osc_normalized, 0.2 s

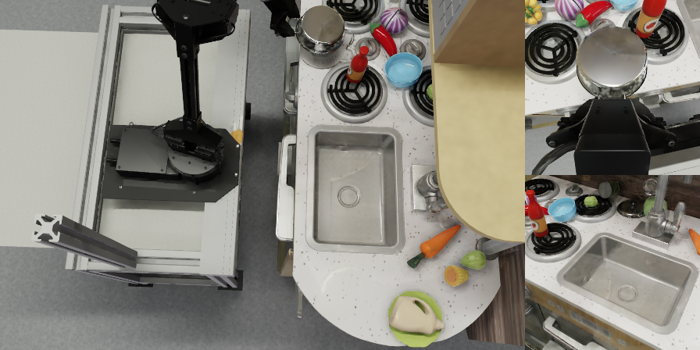R 155 295 137, 52 -9 -85, -16 -99 1, 35. Camera 142 -277 1019, -2 27 -96, 100 8 0

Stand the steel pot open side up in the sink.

[-0.079, -0.062, 0.092, 0.054, 0.259, -0.121, -0.20]
